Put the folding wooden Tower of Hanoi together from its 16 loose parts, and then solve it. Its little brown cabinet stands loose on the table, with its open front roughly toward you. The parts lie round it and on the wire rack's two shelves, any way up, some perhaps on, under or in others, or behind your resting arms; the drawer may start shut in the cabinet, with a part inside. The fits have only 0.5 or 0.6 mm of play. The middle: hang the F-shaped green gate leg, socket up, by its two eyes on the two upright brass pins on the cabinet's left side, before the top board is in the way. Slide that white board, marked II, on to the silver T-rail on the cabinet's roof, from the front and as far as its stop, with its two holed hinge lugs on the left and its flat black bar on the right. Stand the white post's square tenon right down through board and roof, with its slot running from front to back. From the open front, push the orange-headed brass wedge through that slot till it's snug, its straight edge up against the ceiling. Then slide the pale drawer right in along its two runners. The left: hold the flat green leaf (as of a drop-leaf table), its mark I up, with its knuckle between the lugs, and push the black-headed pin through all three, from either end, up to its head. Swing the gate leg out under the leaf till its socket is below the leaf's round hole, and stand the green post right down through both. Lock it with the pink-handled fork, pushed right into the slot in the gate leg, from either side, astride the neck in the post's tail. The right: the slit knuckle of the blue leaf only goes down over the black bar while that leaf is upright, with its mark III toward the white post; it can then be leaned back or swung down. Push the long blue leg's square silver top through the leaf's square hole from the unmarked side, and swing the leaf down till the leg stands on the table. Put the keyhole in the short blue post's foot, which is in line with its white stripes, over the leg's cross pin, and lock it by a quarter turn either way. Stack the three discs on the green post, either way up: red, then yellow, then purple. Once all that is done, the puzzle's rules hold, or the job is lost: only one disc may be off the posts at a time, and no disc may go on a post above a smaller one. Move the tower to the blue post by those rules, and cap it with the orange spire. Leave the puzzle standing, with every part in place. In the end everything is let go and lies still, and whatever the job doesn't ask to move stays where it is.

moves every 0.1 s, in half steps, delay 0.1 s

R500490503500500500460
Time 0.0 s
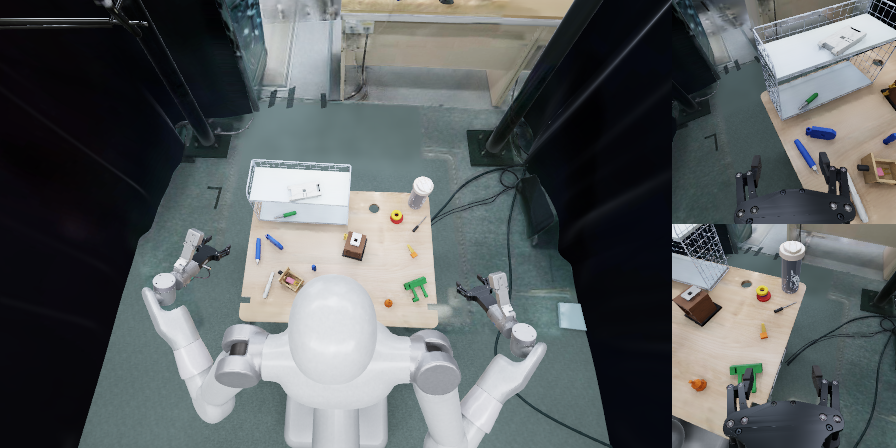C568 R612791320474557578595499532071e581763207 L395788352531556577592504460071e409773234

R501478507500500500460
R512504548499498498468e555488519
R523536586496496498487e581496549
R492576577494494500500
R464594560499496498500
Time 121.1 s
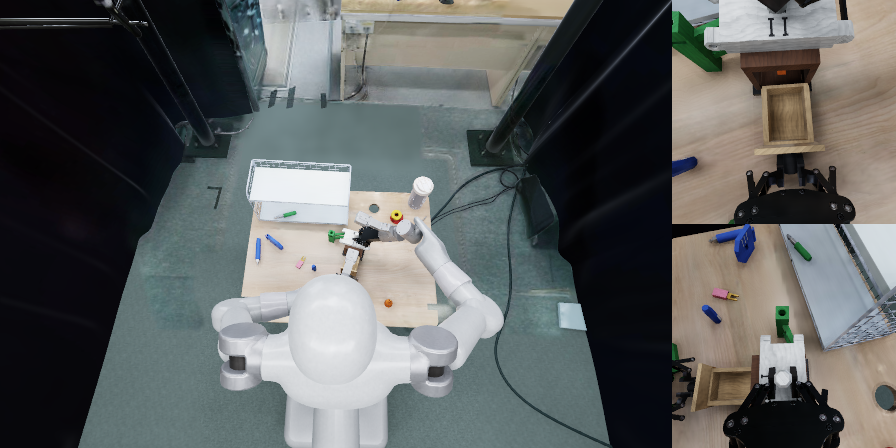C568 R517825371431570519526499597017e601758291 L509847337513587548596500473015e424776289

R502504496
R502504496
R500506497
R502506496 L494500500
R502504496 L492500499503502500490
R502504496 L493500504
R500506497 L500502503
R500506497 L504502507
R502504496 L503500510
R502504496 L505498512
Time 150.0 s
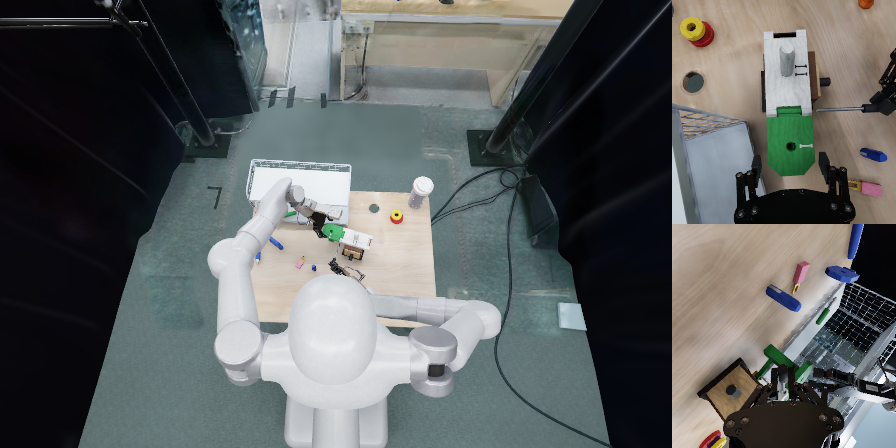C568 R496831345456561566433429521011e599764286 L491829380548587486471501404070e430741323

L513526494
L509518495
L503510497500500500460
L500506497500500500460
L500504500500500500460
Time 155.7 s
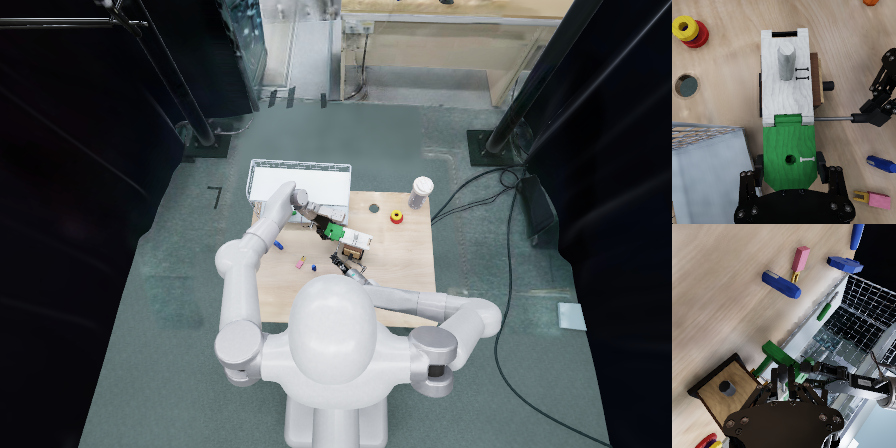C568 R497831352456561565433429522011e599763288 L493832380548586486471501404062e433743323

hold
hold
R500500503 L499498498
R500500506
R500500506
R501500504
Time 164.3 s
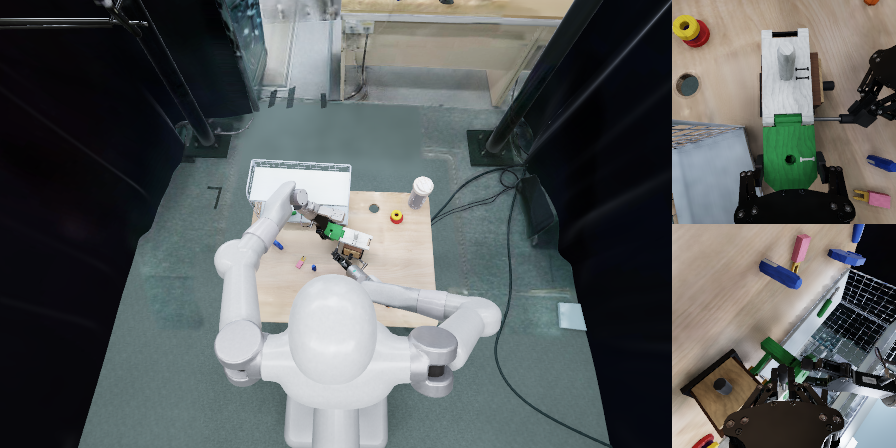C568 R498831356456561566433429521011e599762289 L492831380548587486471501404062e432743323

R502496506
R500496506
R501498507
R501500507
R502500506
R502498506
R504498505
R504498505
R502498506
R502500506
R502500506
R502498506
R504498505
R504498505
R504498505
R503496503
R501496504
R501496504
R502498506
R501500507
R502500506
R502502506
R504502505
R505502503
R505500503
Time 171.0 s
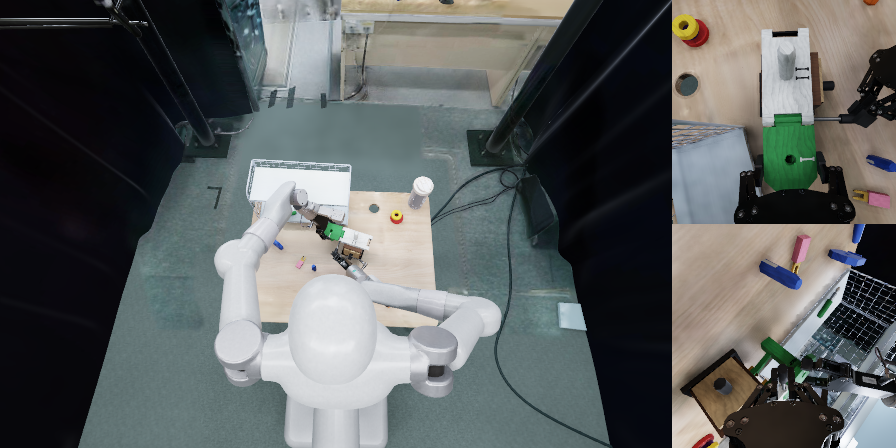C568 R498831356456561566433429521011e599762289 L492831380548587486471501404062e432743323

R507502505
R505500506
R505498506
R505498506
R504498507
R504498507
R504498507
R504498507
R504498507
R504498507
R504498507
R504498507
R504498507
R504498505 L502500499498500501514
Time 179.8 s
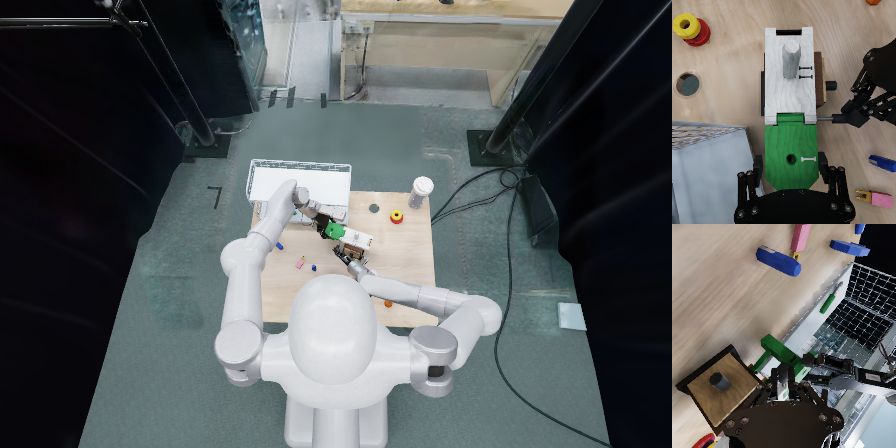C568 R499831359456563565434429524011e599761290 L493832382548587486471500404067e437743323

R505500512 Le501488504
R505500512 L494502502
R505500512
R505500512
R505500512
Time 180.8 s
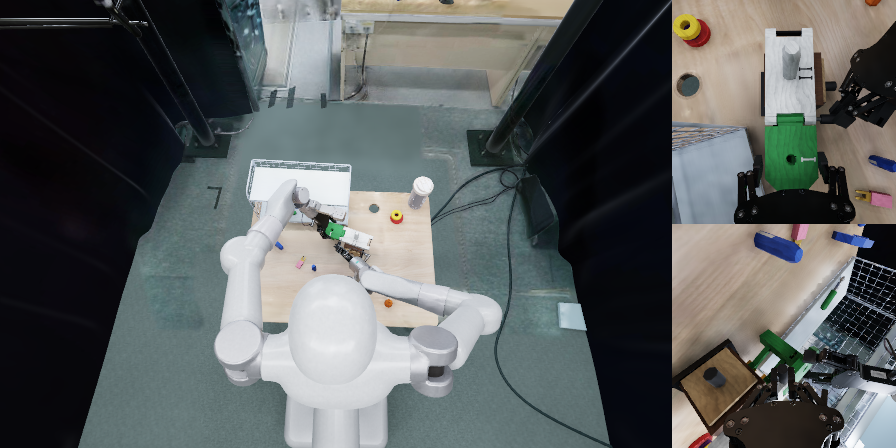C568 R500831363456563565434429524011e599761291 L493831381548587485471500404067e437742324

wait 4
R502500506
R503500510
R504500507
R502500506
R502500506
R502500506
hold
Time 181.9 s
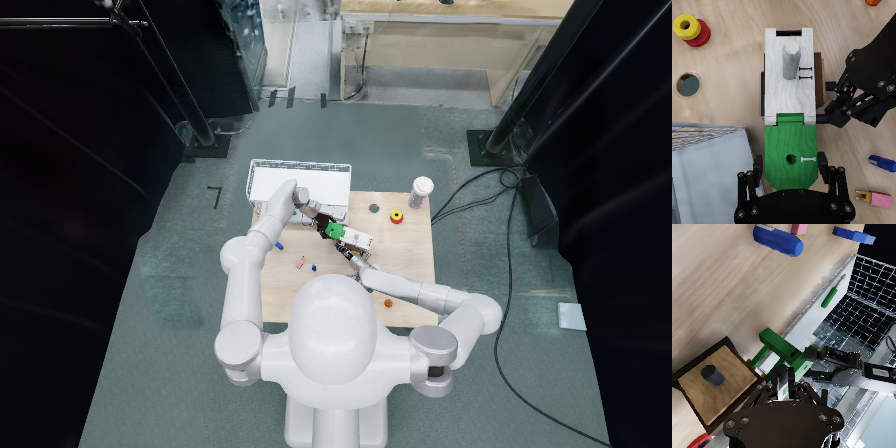C568 R501831364456563565434429524011e599761291 L493831381548587485471500404067e437742324

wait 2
R501500502500500500514
R501500502500500500511
R500498500500500500509
R497496500
R497496500
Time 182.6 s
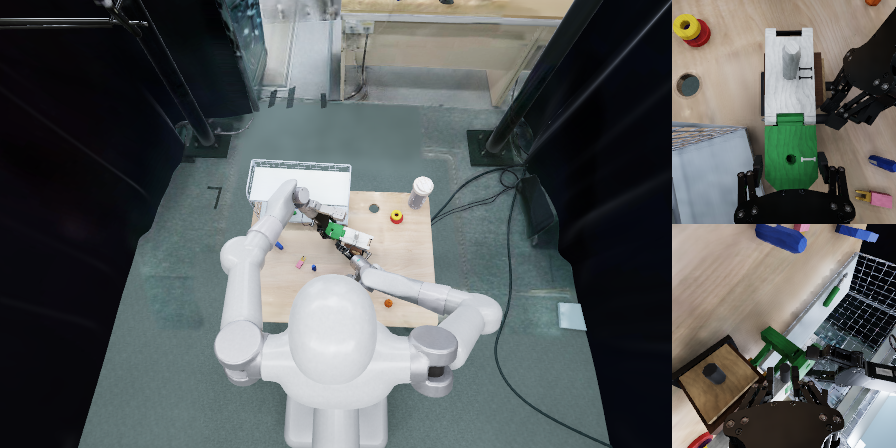C568 R502831365457563565434429524021e600760291 L493831381548587485471500404067e436741324

R496496501
R499492496 L496496501
R502488490 L494490502
R510476478 L484472506
R517468467 L477458507
R523454456 L457464505507500496500
R525444450 L443476498513500491500
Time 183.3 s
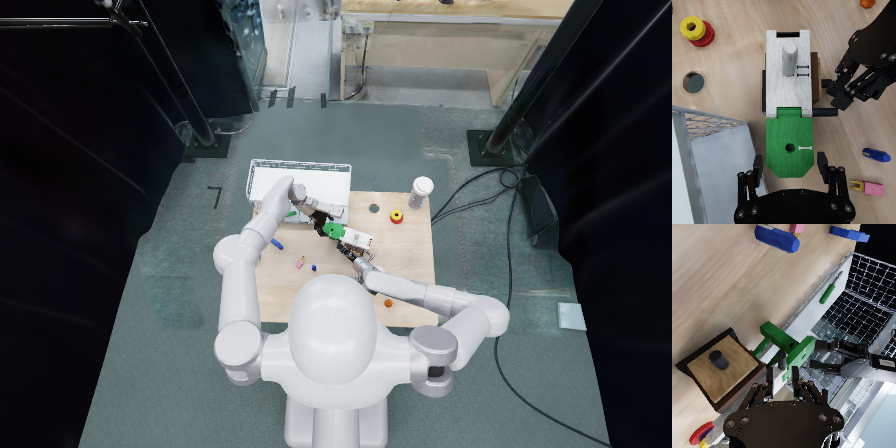C568 R506823358457563565434429524021e604758287 L487825382549586488471504404067e424738321

R490424448493506516500 L411484494521498487474
R456410448488514532500 L395484494525496486474
R442418463479524547500e492530470 L385488488527492488482
R447438474469532556500e483546462 L388488483528488489500
R476470487464536554500 L394486475527484495500
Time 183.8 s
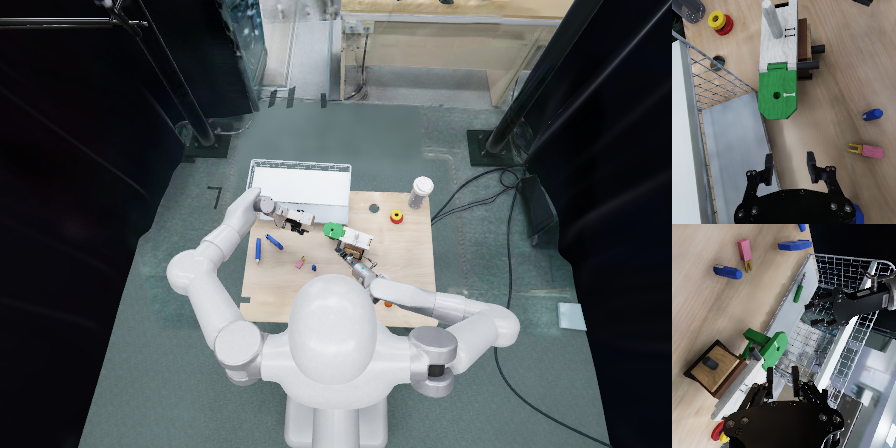C568 R498806350450559564463419546021e608758281 L464821381558581510477527407041e400734308

R498492494466536547500 L402482471528480499500
R527516498464536538500 L413476469529478504500
R539528496463534537500 L417474468529476507500e433478394
R557538499465532533500 L420506484520478517500e462494427
R567544495466532531500 L419540501512478527500
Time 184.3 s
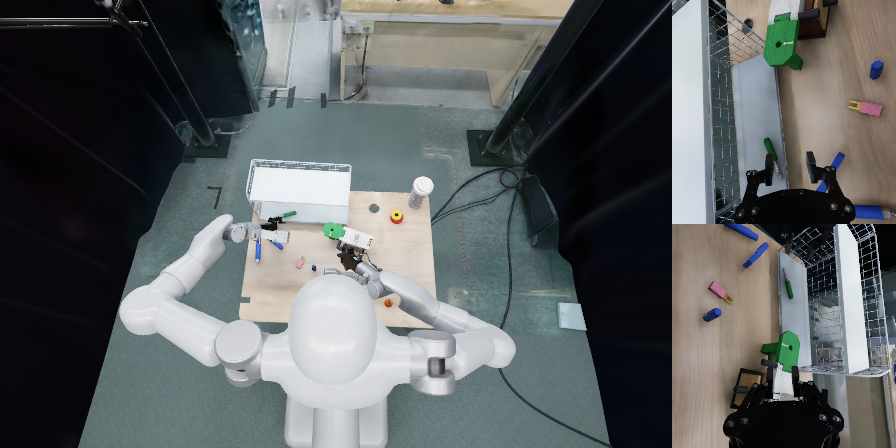C568 R504809350448560561511434574021e608763268 L441818376547578541493550414041e383730290

R579546494466532531500 L445570531503480521500
R583548487466530531500 L465588551492482512500
R592544487469528529500e520478428 L489586567488476502500
R598540485472528529500e520474431 L498576572489468499500
R602530484475528532500 L505556561490474498500
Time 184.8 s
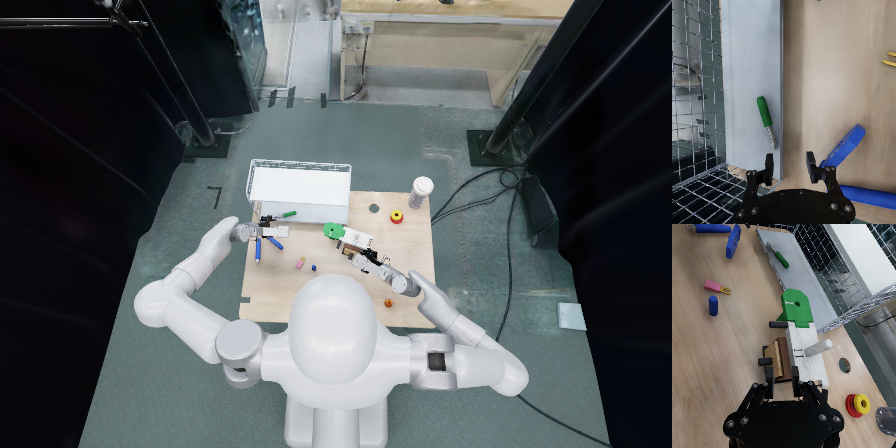C568 R525818349445560558548466581021e614758253 L432836390529584545508545411041e388737295

R609522486476526531500 L507540549493480498500
R614506492483524530500 L500526531496486498500e531530518
R617494495488522529500 L504518517499492498500e521524509
R616482498491518526500 L500510506
R615470502495514525500e515454469 L501504502
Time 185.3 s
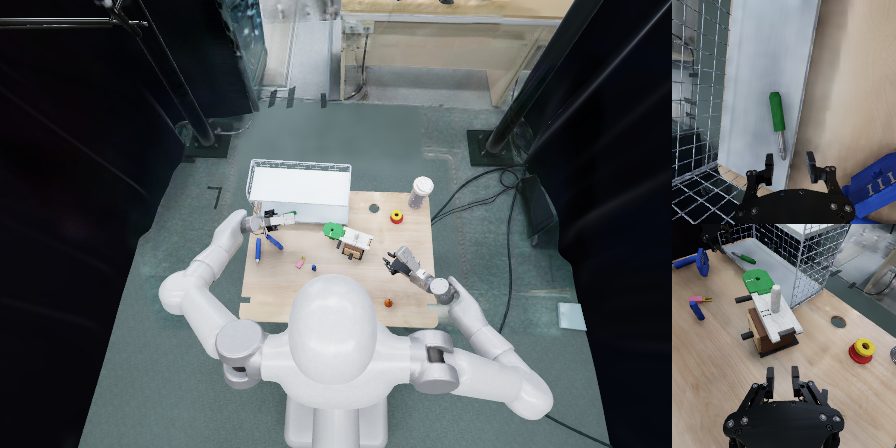C568 R552816349440550562570495572021e620746242 L433843397525585546518542411041e397744302

R599478502499508514500e508468475
R584490500498506504500
R549492495
R523492493
R506498492
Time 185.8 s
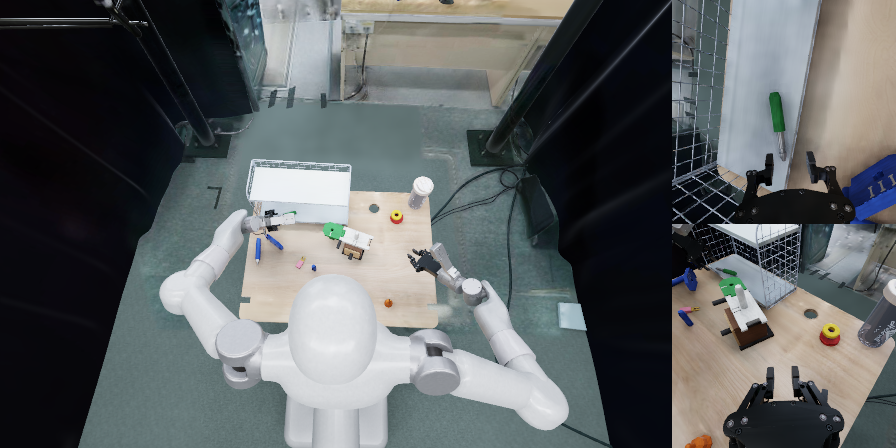C568 R570811350440547565573500568021e623738239 L433843397525585546518543411041e397745302

R499500496
R496500498
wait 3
L504510505
L508518509
L512528514498502501500
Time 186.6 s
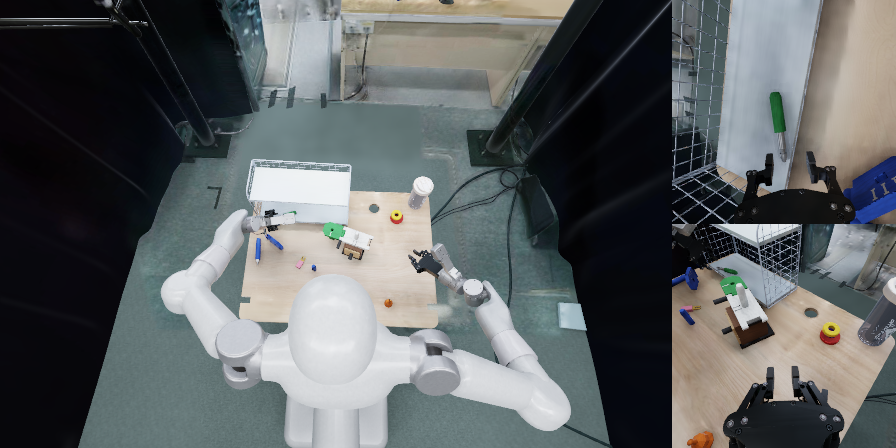C568 R570811349440547564573500569021e623737239 L434844398525585546518543411041e399746304

L511534517
L510532512
L508526509
L502518506
L503512503
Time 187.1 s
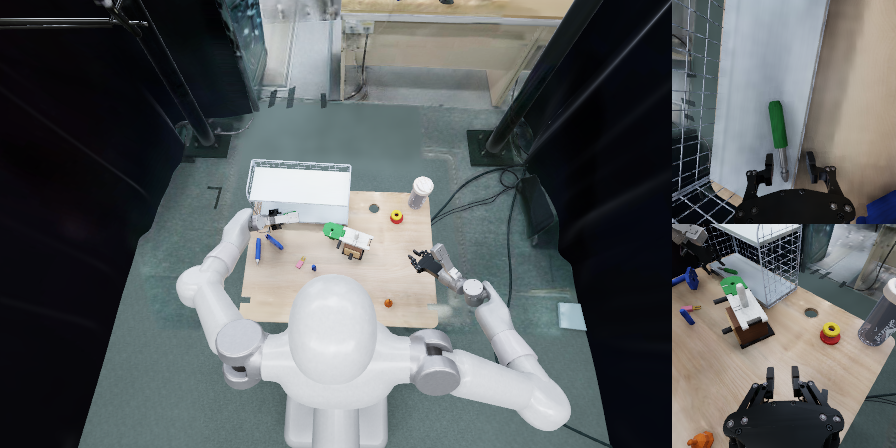C568 R570811349440547564573500569021e623737239 L436851402525585546518542411041e406750307

L500506500501500502460
L500502497501502502460
L499502496498502501473
L496504495498500501490
L497504497498500501490
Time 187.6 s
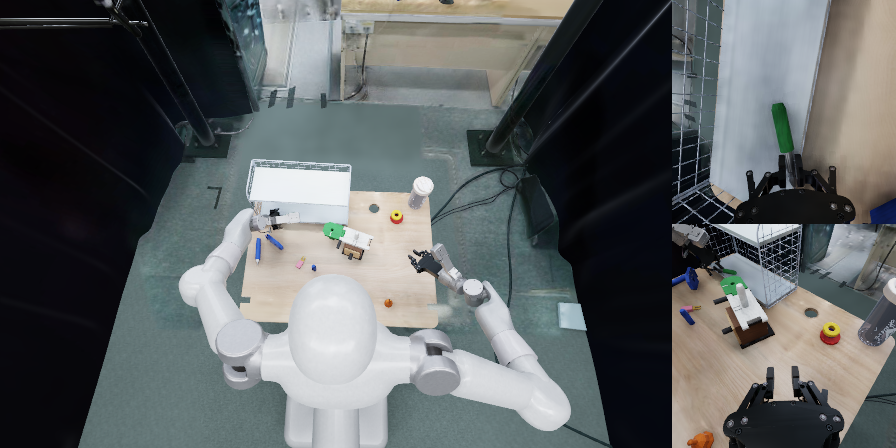C568 R570811349440547564573500569021e623737239 L436851402525585546517543411011e407750308

L497504497498500501490
L497504497
L499504496
L499504496
L499504496
L499504496
L499504496
L499504496
L499504496
L499504496498500501516
L499504496498500501516
L499502496500502500513
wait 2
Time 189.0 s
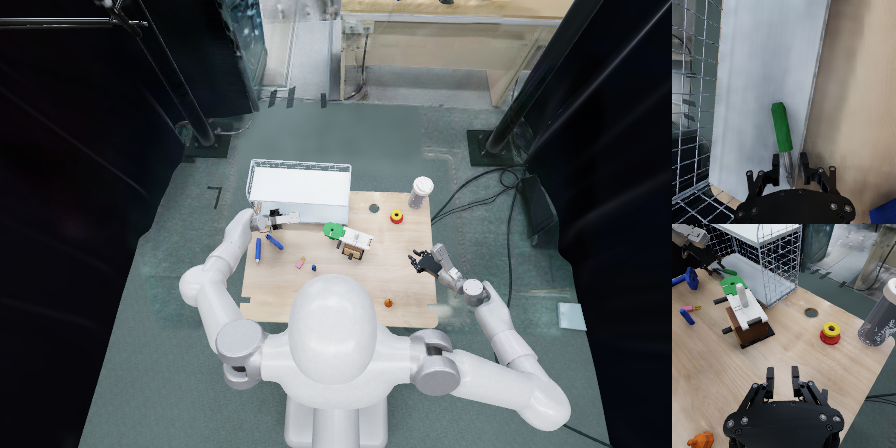C568 R570811349440547564573500569021e623737239 L436851402525585546517543411025e407750307

L497502497
hold
L500504500502490499500
L501508502505480496500
L503506497503488497475
L502502496499498498475
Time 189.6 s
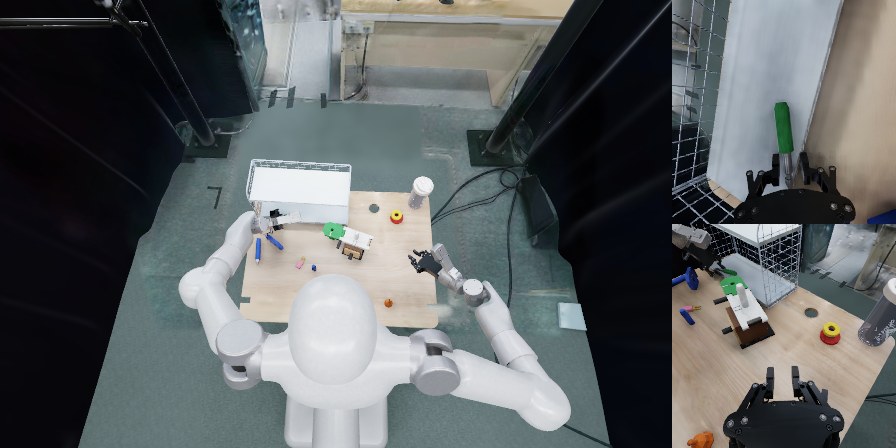C568 R570811349440547564573500569021e623737239 L437853402523584549525544414013e407751306

L497498500500500500486
L498498501500500500491
L498498501500500500491
L498498501500500500491
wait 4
R496484501501500502512 L499494498
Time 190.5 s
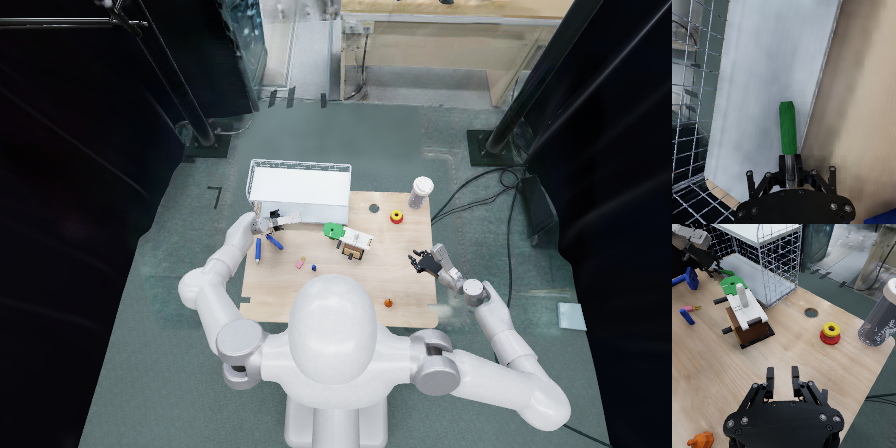C568 R570811349440547564573500569021e623737239 L436852402523584549525544414010e405751306

R490470503500500503512 L500488497
R467450523493508516508 L502468490
R446436541486514530500 L501452483500500497491
R425430551487510534500 L500434448493510480491
R416434553487506534500 L501424412489520465491
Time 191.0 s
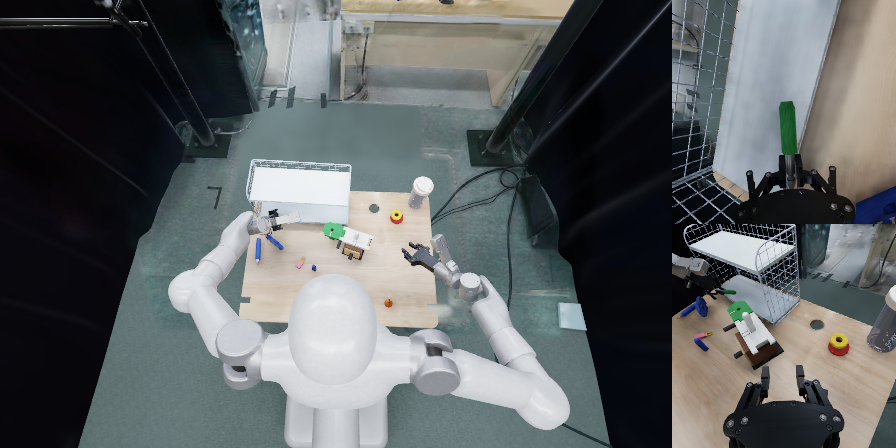C568 R560800355436542565576519562033e622741242 L438843396530583546525540412010e398746301

R409434551488498532500 L494422400488522461491
R408432549489492530500 L504426394486524459491
R404432545491488529500e463576555 L520432397486524462491
R402434542491484526500e455576565 L535436399489524465491e469490448
R396436536490480525500 L574450424494526474491e488508471
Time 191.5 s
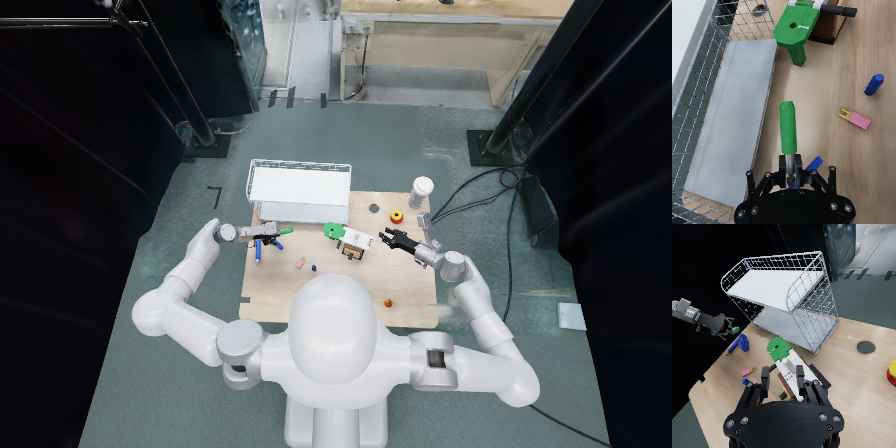C568 R536787364423533554563547562033e615755254 L442824370566571526515522404010e385739289

R395436531488476520500 L601462448496524480491
R409450525492478515500 L626464469499522483491
R422458522496482511500 L629466482500520484491
R448478516498490504500 L628456493498510488491
R468488514 L625448501497500490491
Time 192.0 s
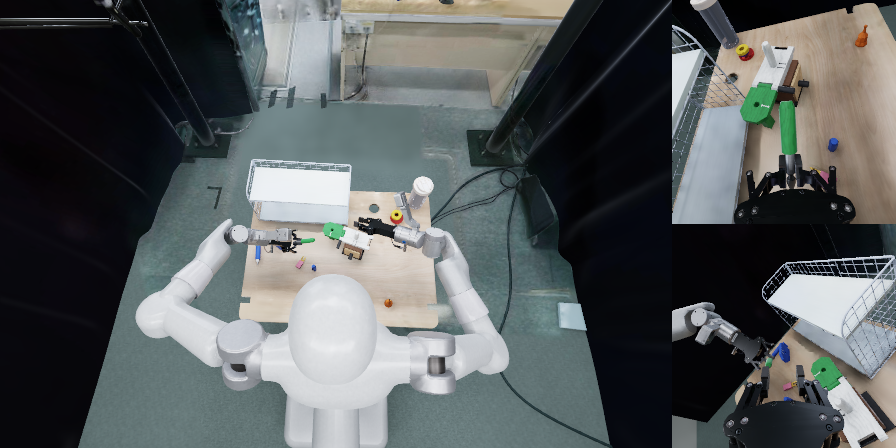C568 R515777369411527538546558567033e607764269 L470815363578562513502518402010e386742288

R488498508 L597428512487484482491e514522507
R497500503 L571418518476472475491e508520494
L563420522475476471491
L572424520478486468491
L570442527487494479491
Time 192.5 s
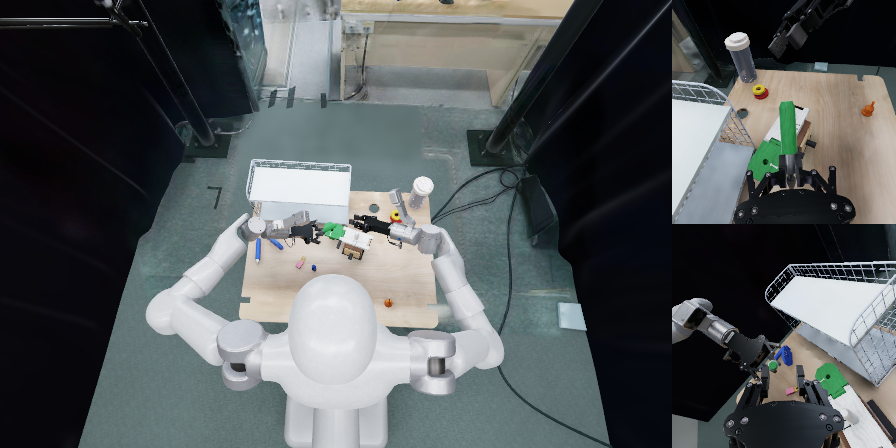C568 R513777370412527538546558567033e605765272 L490795367587546518521498402010e390746292

L564462532495498491491
L549474527
L533482517
L514494507
L507496502e506510498
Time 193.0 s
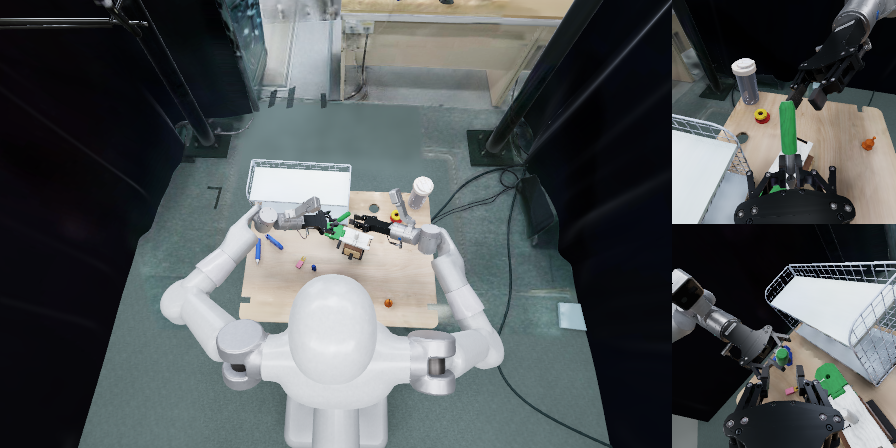C568 R514777370412527538546558567033e605765272 L500789372589543517521495402010e395748297

Le505510496
L503502497
L503502497
L503502497
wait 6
R487504506
R475506511
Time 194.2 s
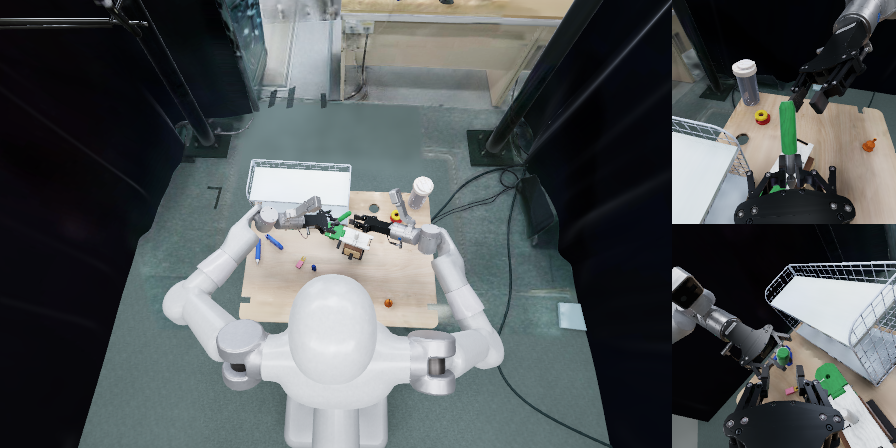C568 R513778370412527538547558567033e604766273 L500789373589543518522495403010e396750297

R460508515
R456510519
R460508515
R468504514
R479502510
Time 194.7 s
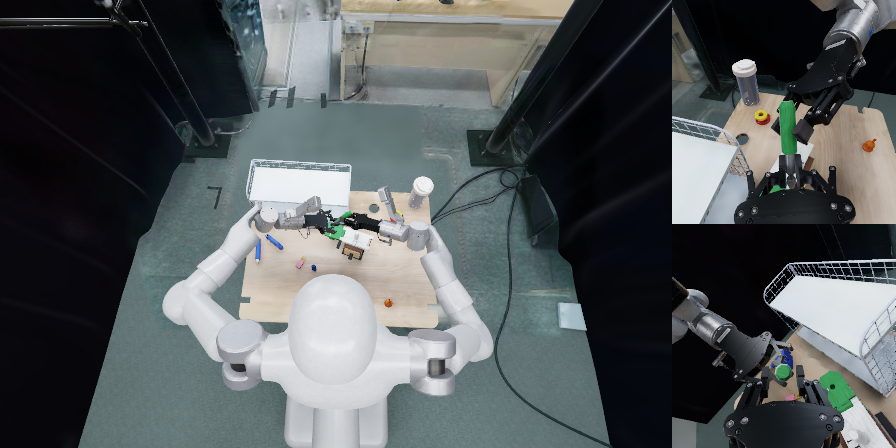C568 R504781374412527538547558567033e599769277 L500789372589543518522495402010e396750297

R485500507
R494500505500500500468
R497498503500500500468
R500498500500500500480
R500498500500500500484
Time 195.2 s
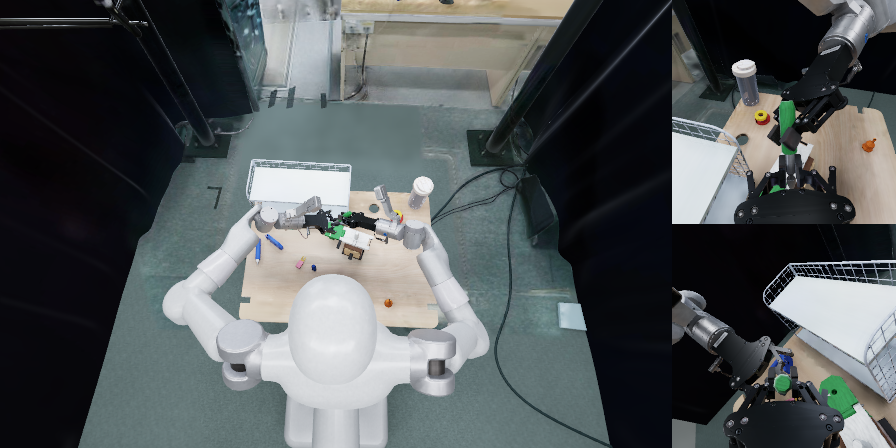C568 R502781375412527538547558567018e597769278 L500789372589543517522495402010e396750297

R500498500500500500484
R500498500500500500484
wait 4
L500500500500500500514
L500500500500500500513
L500500500500500500511
hold
hold
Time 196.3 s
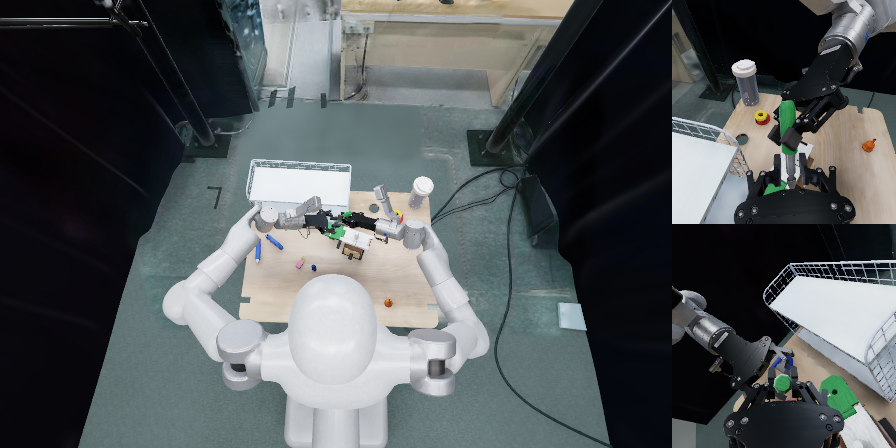C568 R502781375412527538547558567018e597769278 L500789372589543517522495402022e395749297

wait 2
L493498498
L487494498
L469484495
L454476492
R498510494502500493490 L438472489500496500500
R495522491504500486490 L432468485500494500500
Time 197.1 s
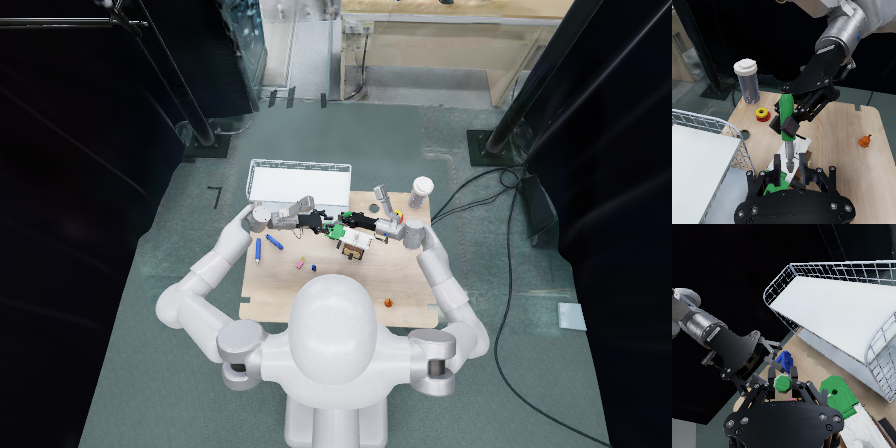C568 R502781375412529538548556567018e596769280 L492785371588543518523495403022e390746292

R469554495510498465490 L433506473501480502500
R446582504516498447490 L438544464503466503500
R435584516519496442490 L445580447500464506500
R443586525518496440490 L450590445500464506500
R466574531516498447490 L455596444498466504500e482498429
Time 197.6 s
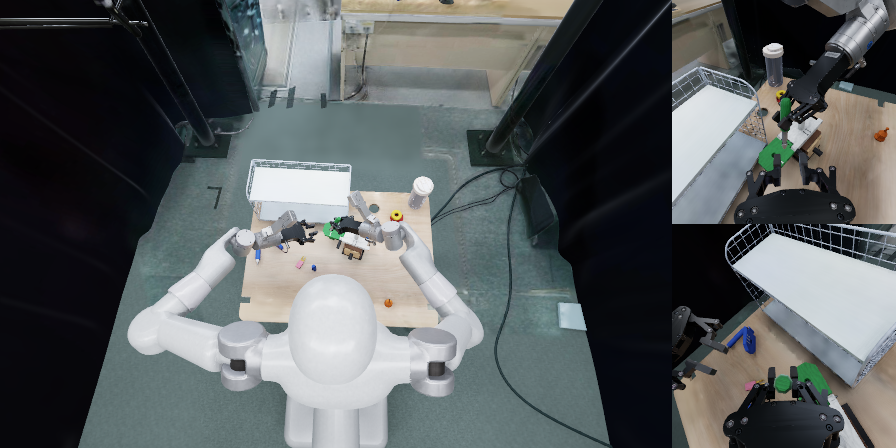C568 R494802378433560544566521573018e591769286 L476795364579544543549499413022e381741276

R482558531515498456490 L458596441497466503500e489504438
R495540522509498471490 L464574452497470503500
R495526510505498485490 L471554457497478503500
R501512504502500493490 L480524470500486503500
R497504500 L486510478498492501500
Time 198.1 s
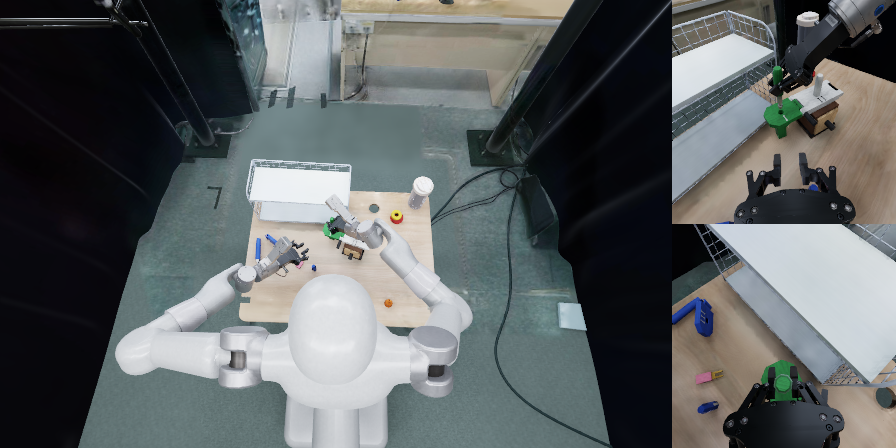C568 R492812382448571548567499574018e584769294 L468811353565547560568500427022e378740265

L494498490
L498500494
hold
hold
hold
L492508497499498496532
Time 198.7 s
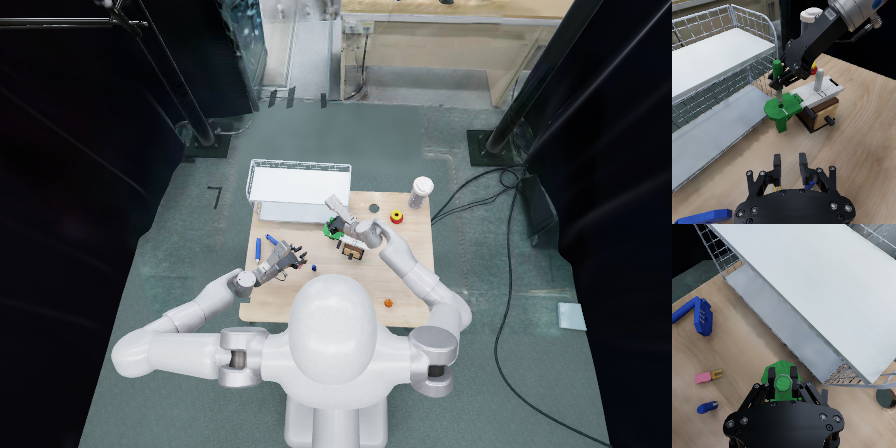C568 R492812382448571548567500574018e583769295 L467811352564547561569500427022e378740264

L483516496498498494532
L482546507495498488522
L487568522496498483505
L506580532496502483500
L518578540498504486500
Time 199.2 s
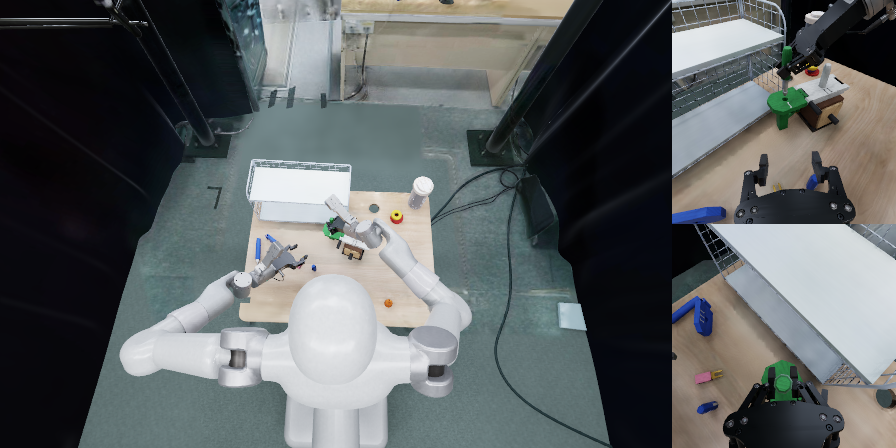C568 R492812382448571548567500574018e583769295 L465823355569541560569490428054e382748266

L533566548502508490500
L542562549505512493500
L550550552507516496500e571570547
L553544552509518498500e577562553
L555530558511518501500
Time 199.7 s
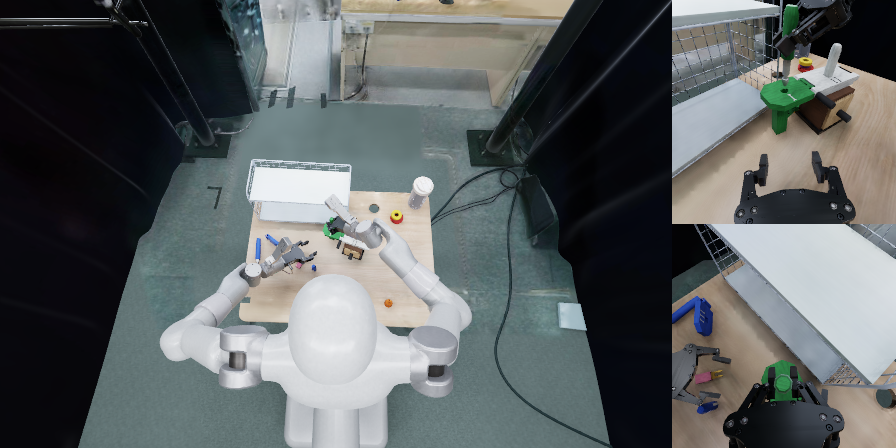C568 R492812382448571548567500574018e583769295 L475838366578534552558489419054e397765276

L556524560512520505500
L553512552511518507500
L546506545510514505500
L532504528505510503500
L521504516
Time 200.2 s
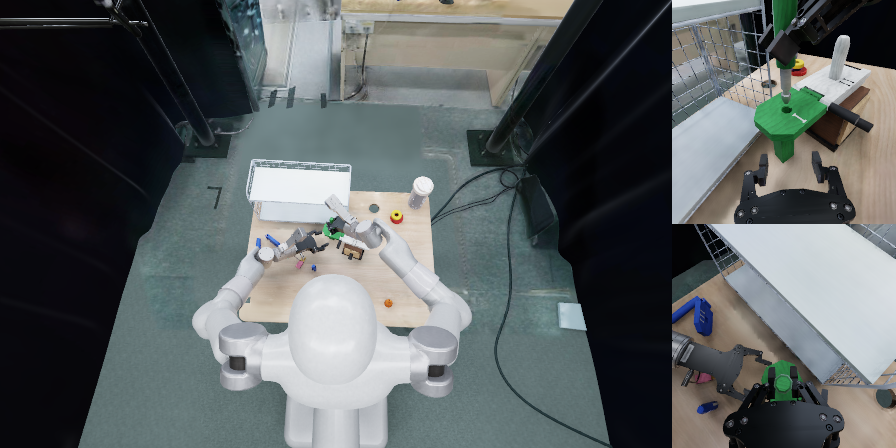C568 R492812382448571548567500574018e583769295 L487842377583533544547499412054e412771289

L509504508
L504500502
hold
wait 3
L514504507
L524510513
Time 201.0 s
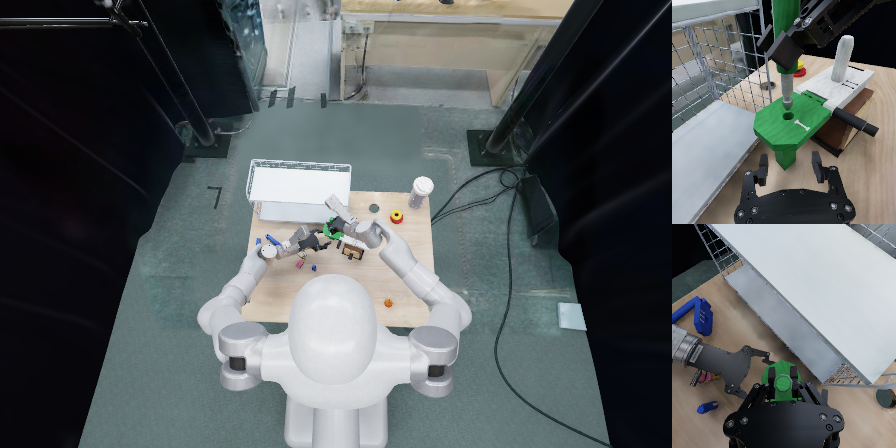C568 R492812382448571548567500574018e583769295 L488843379583534544547499412054e416771292

L534512516
L536512517503502500500
L526508512
L518506509
L507504505500500500477
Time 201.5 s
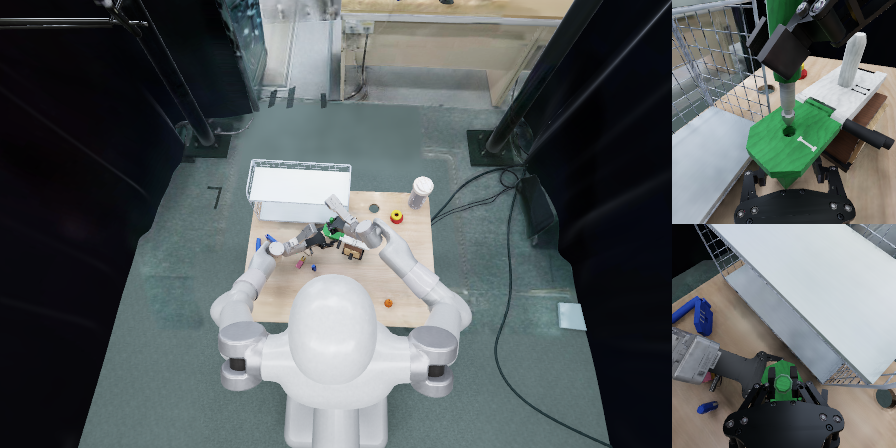C568 R492812382448571548567500574018e583769295 L494845382584534543546500411054e423772296

L506500500500500500477
L502500499500500500484
hold
hold
hold
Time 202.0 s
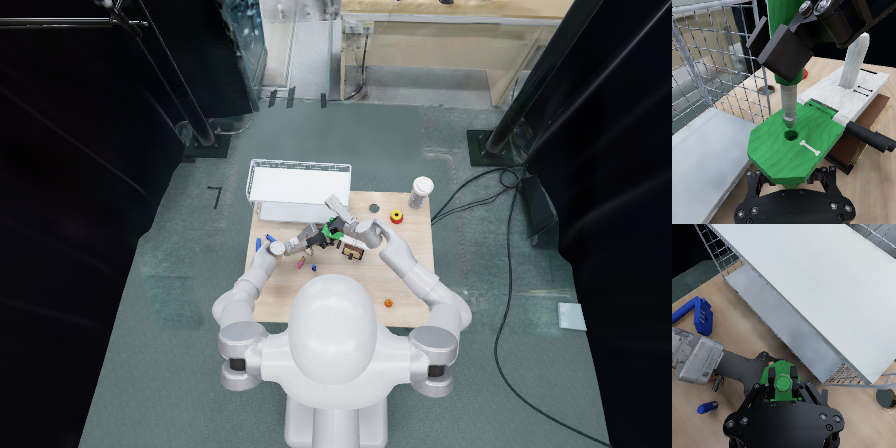C568 R492812382448571548567500574018e583769295 L495845382584533543546500411032e424772296

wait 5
L500502500500500500514
L500502500500500500514
L501498502500500500510
L503496500
L503496500
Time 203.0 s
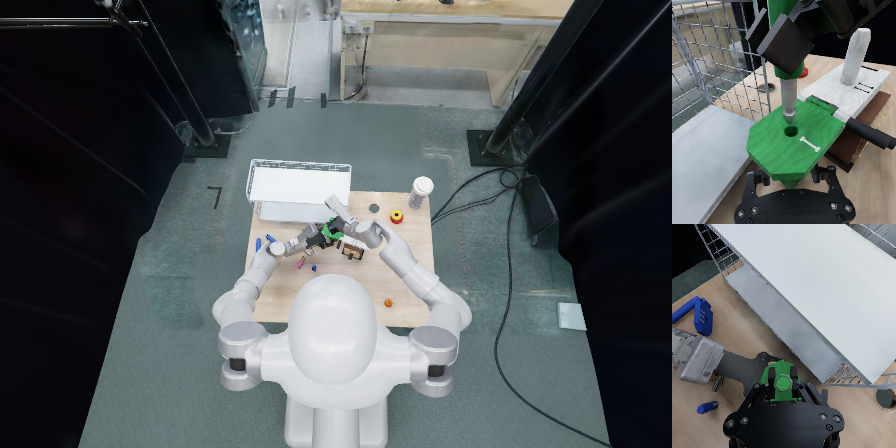C568 R492812382448571548567500574018e583769295 L495846382584534543546500411045e424772296

hold
L500496503
R500504500 L500496503
R500508497
R500508497502498499490
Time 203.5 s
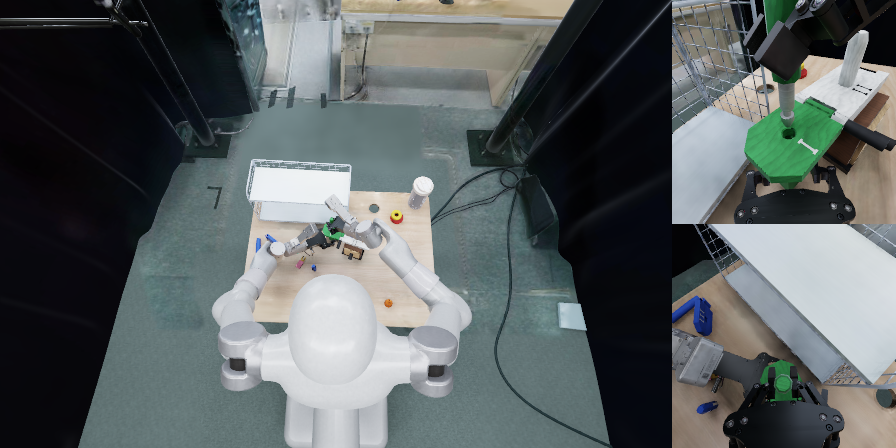C568 R492812382448571548567500574018e583769295 L495846382584534543546500411045e424772296

R500510497
R502508499
R500506500
R500508500
R502510499
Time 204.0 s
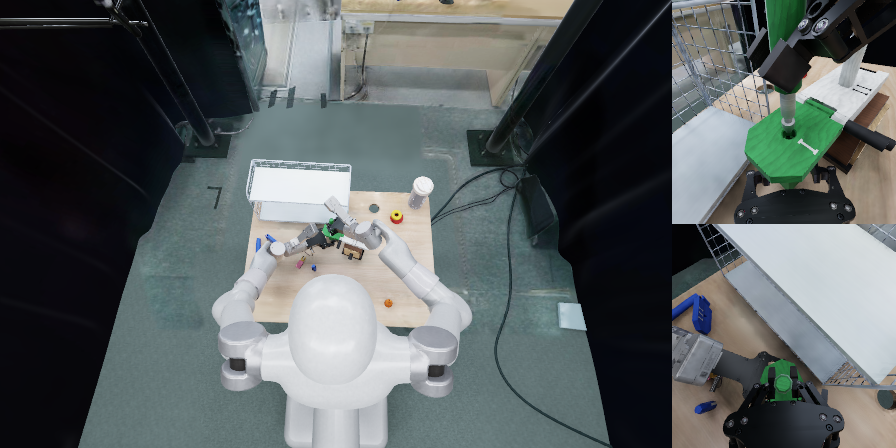C568 R492814382448571548567499574018e583769294 L495845382584534543546500411045e424772296

R500510497
R500512497
R500512500
R500512500e504494505
R499510498e504494505
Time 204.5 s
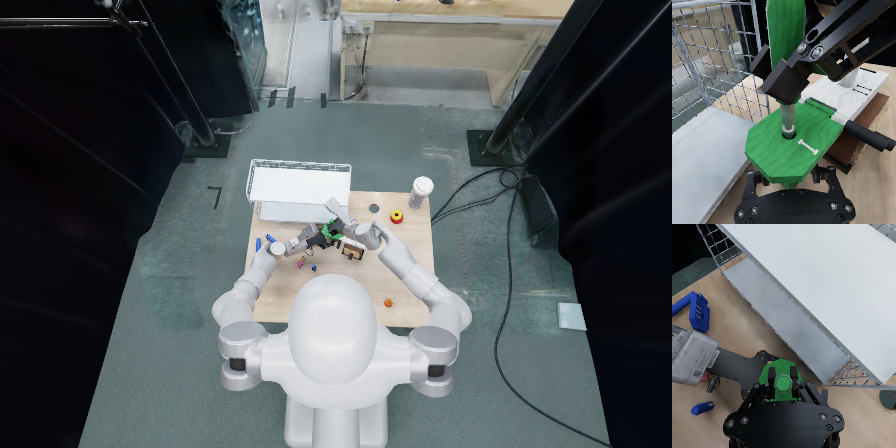C568 R491817382448571548567499574018e583769294 L495845382584534543546500411045e424772296

R503508500
R503508500
R503510500
R502510499
R502512499
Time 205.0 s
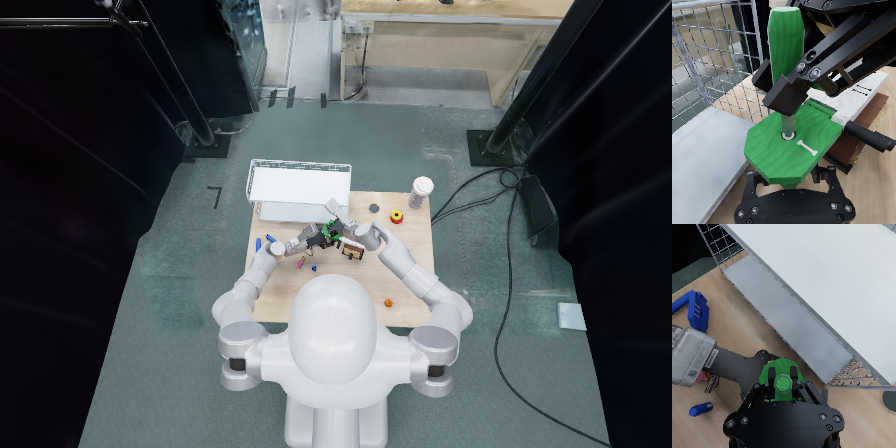C568 R492818382448571548567499574018e584768295 L495845382584534543546500411045e424772296

R502512499
R502508499
R500508497
R500510497
R500512497
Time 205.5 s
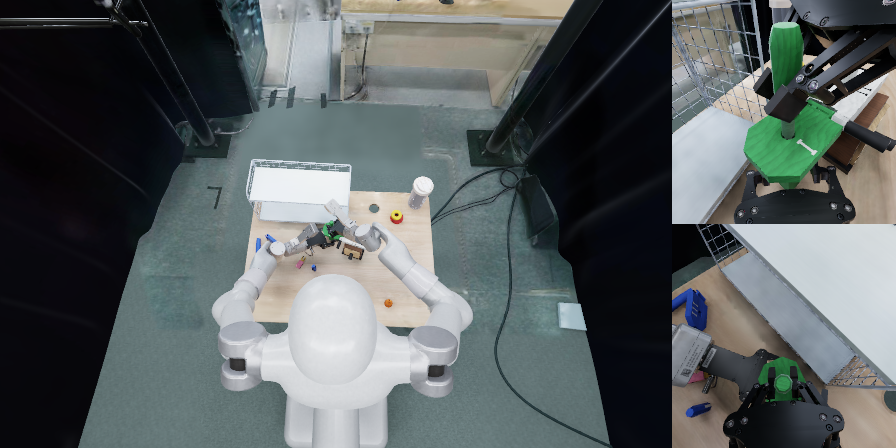C568 R492820382448570548567499574018e584769295 L495845382584534543546500411045e424772296

R502512499
R502512499
R502512499
R502512499
R502512499
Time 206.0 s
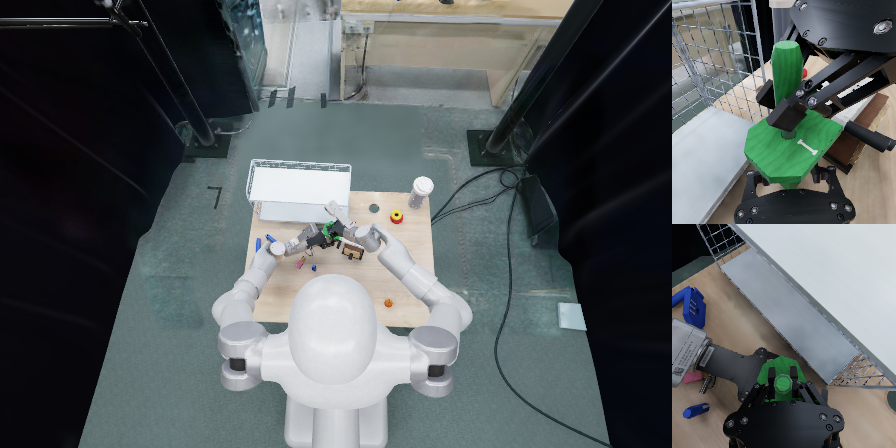C568 R492822382448571548567499574018e583769294 L495845382584534543546500411045e424772296

R502512499
R502514499
R502512499
R500512497
R502512499
